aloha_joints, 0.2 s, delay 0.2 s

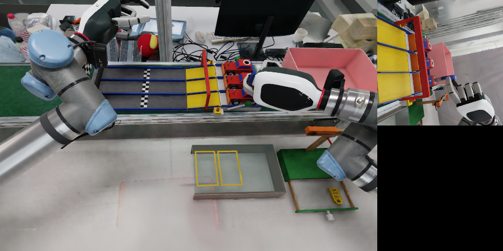R joints 58 -80 103 1 110 -356, 642 -321 346, 78 -15 -61, 17 99 -4, 70, tips -18 97 200, -15 180 200, -17 126 121, -38 126 106, -58 118 91. L joints -52 -143 -85 27 69 24, 811 42 466, 5 -99 15, 100 5 0, 51, tips 6 103 197, 3 168 198, 8 123 121, 30 123 107, 51 116 93. Camera 183 -26 823, 52 -8 -85, -7 -100 5
[-0.901, -2.504, -1.490, 0.466, 1.206, 0.419, 0.53, 0.006, 0.103, 0.197, 0.003, 0.168, 0.198, 0.008, 0.123, 0.121, 0.030, 0.123, 0.107, 0.051, 0.116, 0.093, 1.014, -1.395, 1.794, 0.009, 1.916, -6.212, 0.73, -0.018, 0.097, 0.200, -0.015, 0.180, 0.200, -0.017, 0.126, 0.121, -0.038, 0.126, 0.106, -0.058, 0.118, 0.091]

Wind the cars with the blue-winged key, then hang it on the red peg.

[-0.901, -2.504, -1.490, 0.466, 1.206, 0.419, 0.61, 0.006, 0.104, 0.197, 0.003, 0.167, 0.198, 0.008, 0.123, 0.121, 0.030, 0.123, 0.107, 0.051, 0.116, 0.093, 1.057, -1.365, 1.799, -0.060, 1.996, -6.150, 0.85, -0.018, 0.096, 0.200, -0.015, 0.181, 0.200, -0.017, 0.126, 0.121, -0.038, 0.126, 0.106, -0.058, 0.118, 0.091]
